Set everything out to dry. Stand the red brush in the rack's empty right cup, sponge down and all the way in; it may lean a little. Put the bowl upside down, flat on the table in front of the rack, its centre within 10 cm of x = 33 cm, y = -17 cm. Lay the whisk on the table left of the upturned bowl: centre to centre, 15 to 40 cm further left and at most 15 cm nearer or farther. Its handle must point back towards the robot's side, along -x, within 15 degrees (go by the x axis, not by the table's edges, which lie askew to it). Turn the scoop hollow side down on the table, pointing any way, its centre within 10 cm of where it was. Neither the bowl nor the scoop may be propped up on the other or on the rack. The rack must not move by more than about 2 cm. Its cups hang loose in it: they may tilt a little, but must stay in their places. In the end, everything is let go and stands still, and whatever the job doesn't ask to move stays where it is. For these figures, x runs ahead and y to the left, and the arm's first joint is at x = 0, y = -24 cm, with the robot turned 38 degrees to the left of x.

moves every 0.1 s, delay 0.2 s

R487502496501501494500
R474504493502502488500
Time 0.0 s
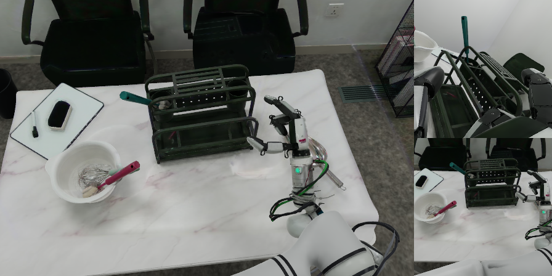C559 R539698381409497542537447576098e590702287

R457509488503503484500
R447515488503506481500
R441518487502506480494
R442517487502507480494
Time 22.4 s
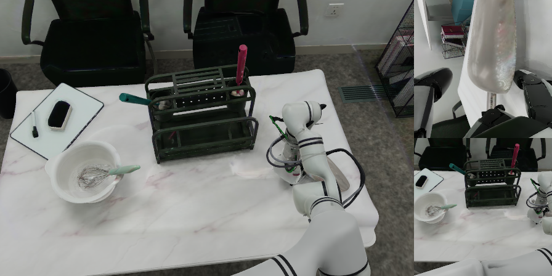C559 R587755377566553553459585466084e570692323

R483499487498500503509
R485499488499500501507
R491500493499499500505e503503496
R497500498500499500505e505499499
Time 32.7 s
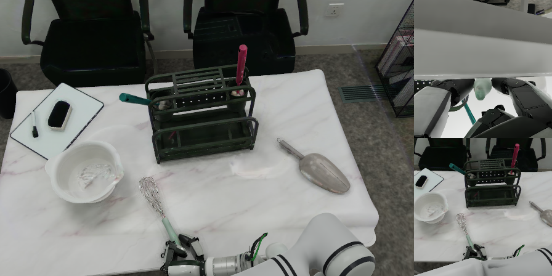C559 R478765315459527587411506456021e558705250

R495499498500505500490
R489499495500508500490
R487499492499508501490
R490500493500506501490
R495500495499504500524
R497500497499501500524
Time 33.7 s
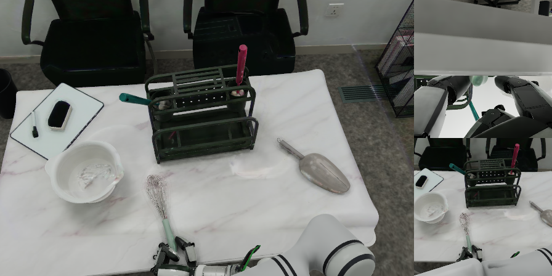C559 R474765313469527591406506466032e552701244

R499500499500500500506
R500500499500500500505
R500500499500500500505
R500500500500500500505
R500500500500500500505
R500500500500500500505
hold
R501489497
R502478495
R504465495499502505500
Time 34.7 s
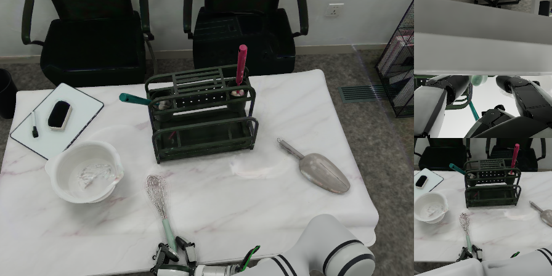C559 R474764312469527591406506466035e552700242

R506460496498503510500
R508458500495507519500e513493491
R511460505493510525500e512497496
R511467506490510527500
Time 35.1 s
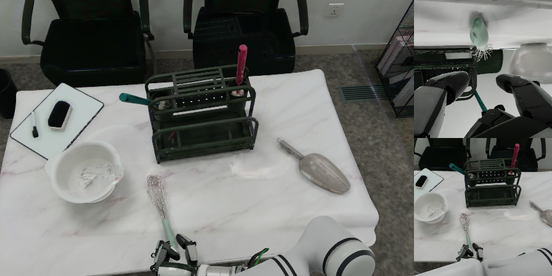C559 R476747312471525592404489473035e553696238

R508471508489510528500
R504472513488510529505
R500474515486509530505
R495478520484508529506
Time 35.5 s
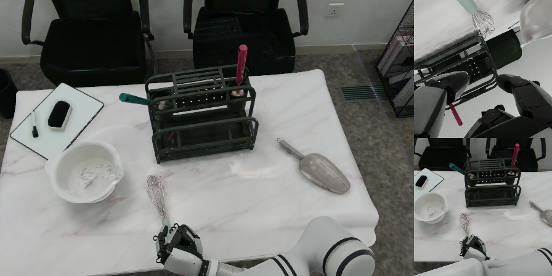C559 R479733317474530592415448493035e553697239

R491482524483507528505
R483490531480503525506e485510518
R475498534478499523506e487511522
R468506536478495517507
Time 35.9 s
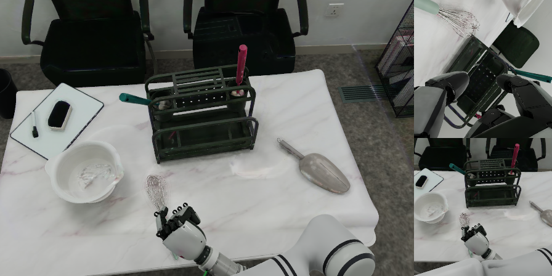C559 R477727325470542586438423516036e547699243

R462511536477492514507
R459511536478491509508
R455511533479489506507
R451500521480489501508
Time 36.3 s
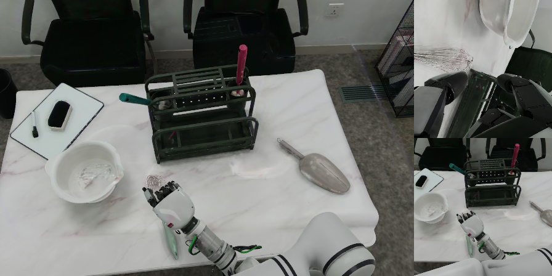C559 R460731339449562559455422543039e541704254

R449489511481490498507
R454481501488494495506e494500507
R461482496493498493505e494499504
R472495496497499495505
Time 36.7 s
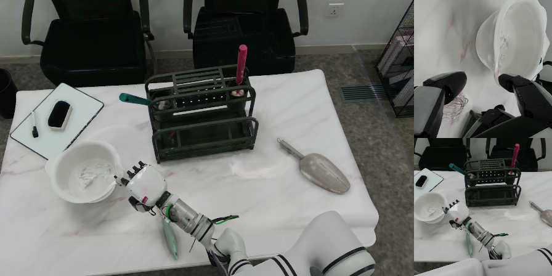C559 R440730343443576532447436556042e536705261

R483505504499500498505
R492508504499500500505
R497502501500500501505
R499498500500500501505
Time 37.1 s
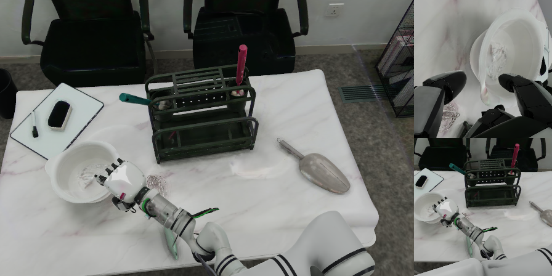C559 R432730342447580530443441557042e533705263

hold
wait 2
R495507503
R491515506
R487520507
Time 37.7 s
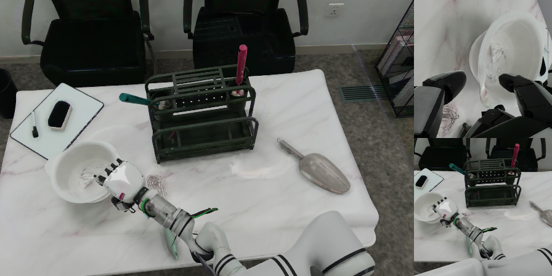C559 R431731342447579530444440557043e531704265

R485520507
R487514505
R490510503
R495504502500500500460
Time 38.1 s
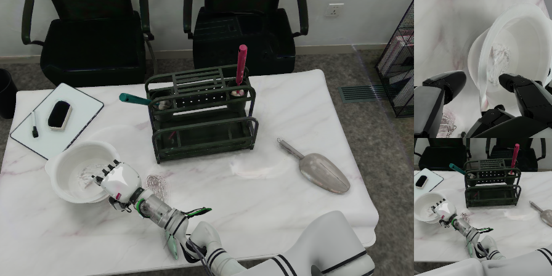C559 R426739345447579530443441557043e527704270

R498501501499500500460e503502505
R499499501500500500470e504503503
R500502500501499499488
hold
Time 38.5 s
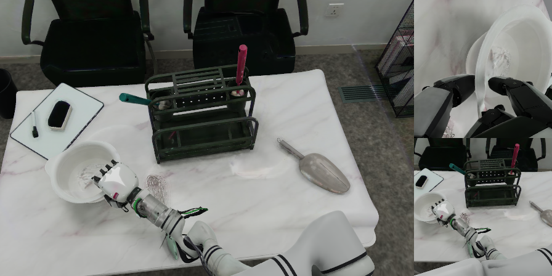C559 R425739345446579529444441558010e526703273

hold
hold
R503488498
R506475496
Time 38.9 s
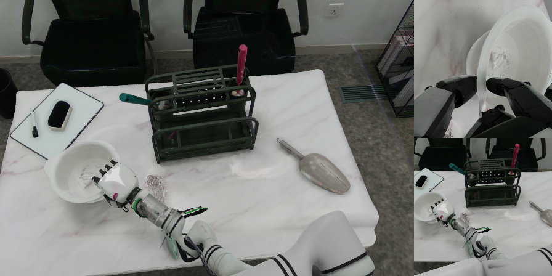C559 R425740345447579530443440557007e527704272

R507469496
R506472497
R503484499
R501492500
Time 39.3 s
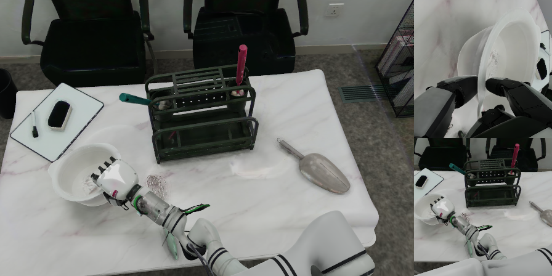C559 R427731344447580529443442558005e530705268

R500498500
R499497499
R499496499
R499496500
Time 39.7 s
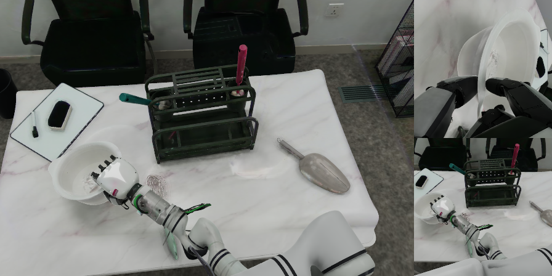C559 R427729344447580529443441557005e531705267

R499497500
R499498500
hold
hold
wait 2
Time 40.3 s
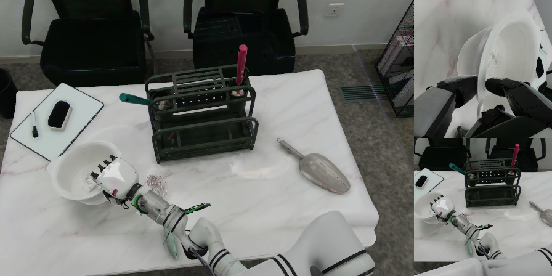C559 R427729344447580529443441557005e531705267

R506492498507500499499
R513484496514499498499
R523484492524498496499
R530489491532497493499
R533495489533496492499
R535497490533496492499
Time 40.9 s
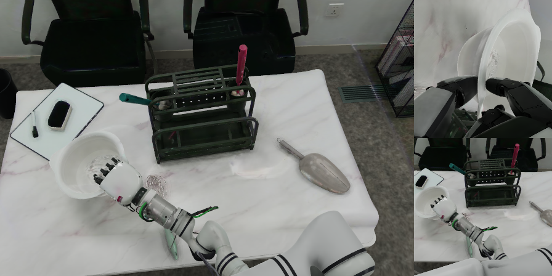C559 R433723343450570550440430538005e536706264

R536499490533496491499
R536500490534497491499
R536502491534497490499
R537503492533496490499
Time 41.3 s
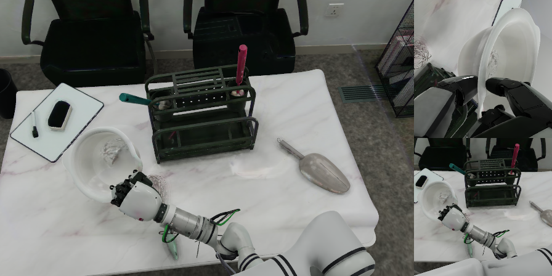C559 R449719339454538580430429493005e549710266

R539504495533496489499
R540504497533497488499
R541504500532498487499
R543505501532498487499
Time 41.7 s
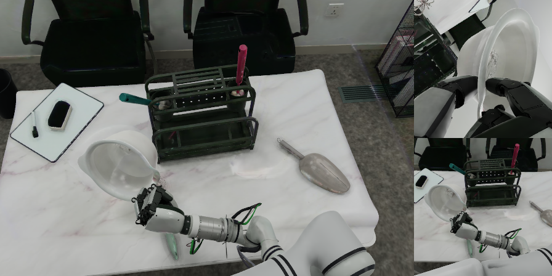C559 R465719337453501588422453459005e561711271

R545506504532499486499
R546508506531499485499
R548508509530499484499
R549510511529499483499
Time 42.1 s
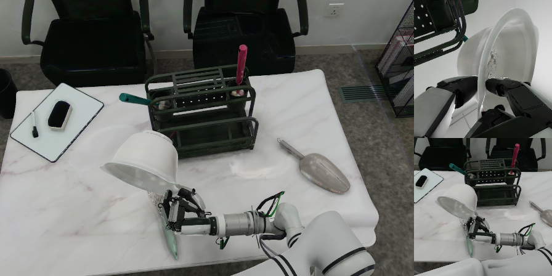C559 R482721338448468579418492443005e574709277

R549511512529499482499
R549512513528498482499
R549512514527497481499
R549513516527496480499
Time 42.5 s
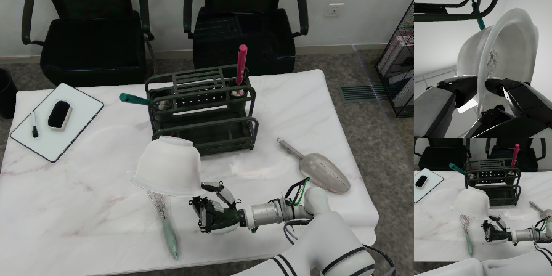C559 R499724342438452562422531446005e585705282

R547512516527495480499
R546513515526495479499
R544514515527494479499
R543516514527493479499
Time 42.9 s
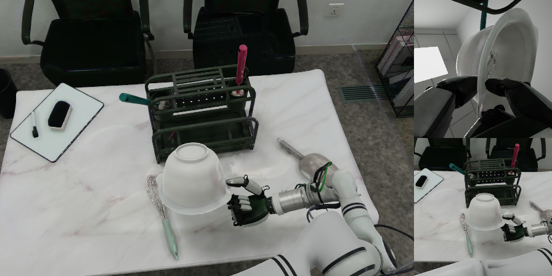C559 R520730348419451532442573464005e596697288

R539520513524494482499
R534522512521495484499
R521524508512498490499
R511523506506500496499
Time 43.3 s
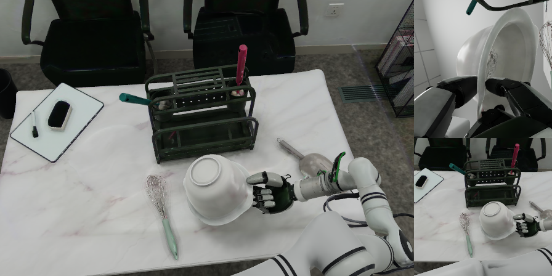C559 R535738352406467506467594491005e601693291

R504521503
R502518504
R500510504
R500503503
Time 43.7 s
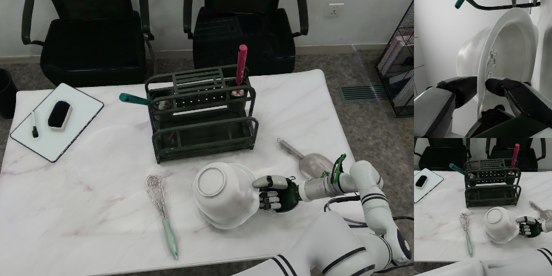C559 R537747353405470503470595496005e600693292

R501500502
hold
R501500502
R501500502
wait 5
R503503500500500495514
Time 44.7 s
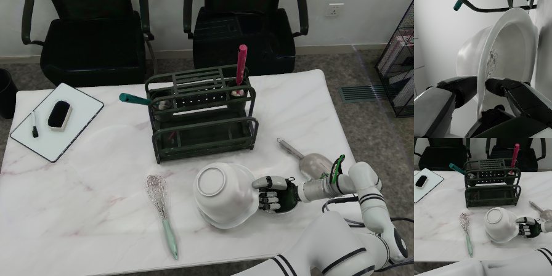C559 R537748353405470504470595496005e600694292

R506507500501500490508
R509512497502499485512
R508513496502499483512
R505511495503498485516
R501508495503497487514
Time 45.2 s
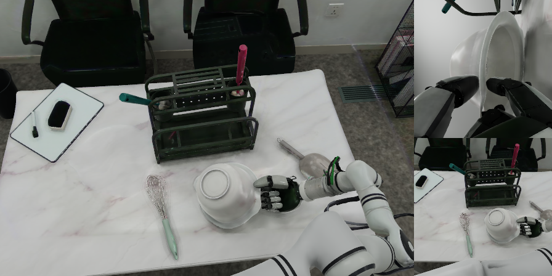C559 R540751354401488506487599498010e603691289

R500508495502498486518
R499507496502498486515
R498505495502498486517
R497504495502498486514
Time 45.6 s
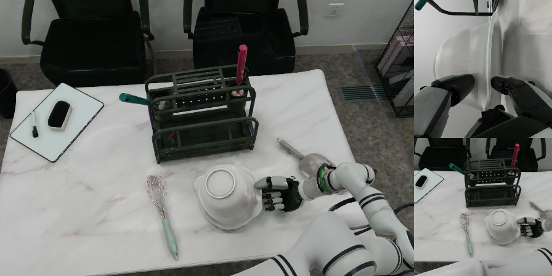C559 R541755354400507505507600501023e606688288

R496503494502497487513
R496502496502497488510
R498503498502498486509e500496515
R499503498502498485508e497498519
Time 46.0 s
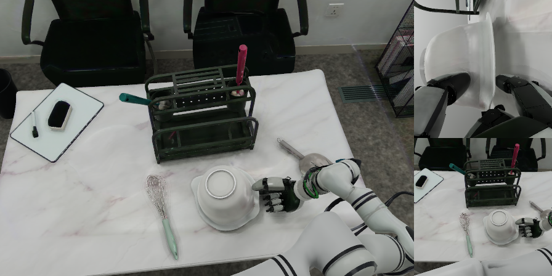C559 R541757353403526505526597504033e607686291

R500502498502497486506
R501501500502498487506
R509501501501499489505
R516501501501499490505
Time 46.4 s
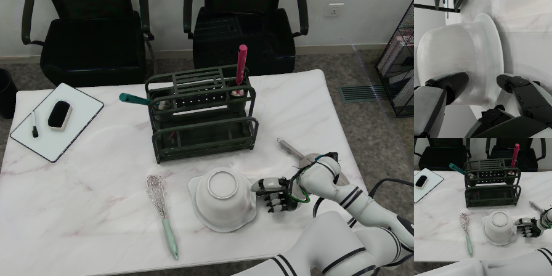C559 R542759353411545506545589506036e605686296

R522490503501500493509
R522478503501500497509
R521464504501500498515e520466507
R519456502500500498514e521459509
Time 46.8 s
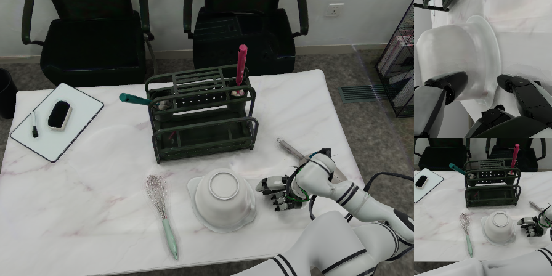C559 R547756353414551505551585507038e606684299

R515463504501499497515
R512473506502499497511
R505487502501500499509
R504496502501500499507
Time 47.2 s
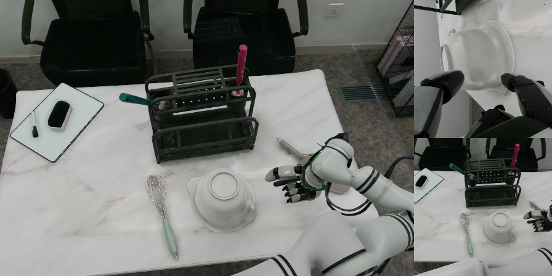C559 R553741354415552505552585507049e612673302

R502501499500500499506
R502501499500500500505
R502501500500500500505
R502501500
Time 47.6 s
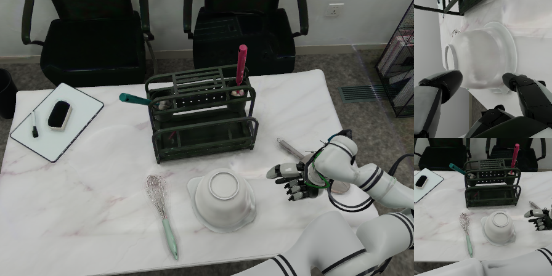C559 R553739354415552505553585508052e612671302

hold
hold
hold
hold
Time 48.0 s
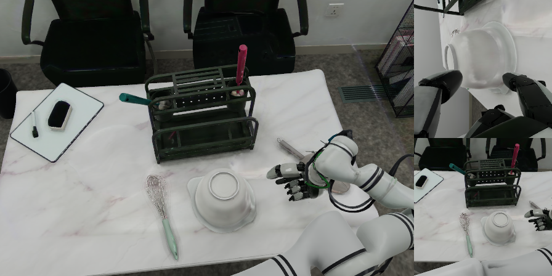C559 R554739354415552505553585508052e612670302

hold
hold
hold
hold
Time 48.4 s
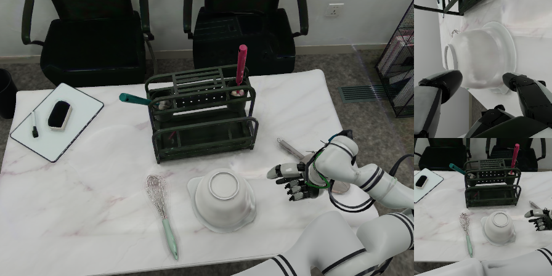C559 R554739354415553505553585508052e612670302

hold
hold
hold
hold
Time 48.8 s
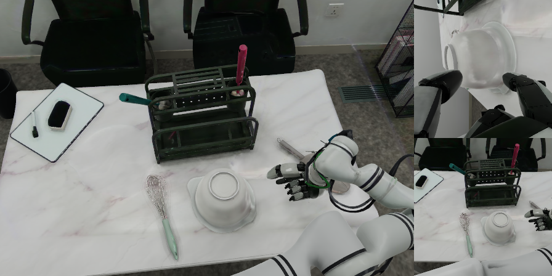C559 R554739354415553505553585508052e612670302

hold
hold
hold
hold
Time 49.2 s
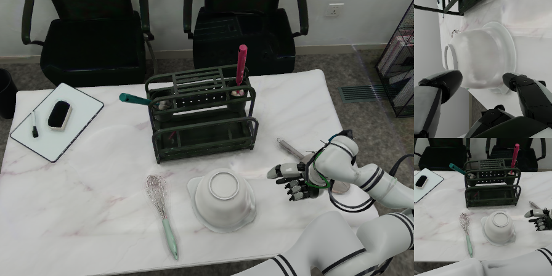C559 R554739354415552505553585508052e612670302

done
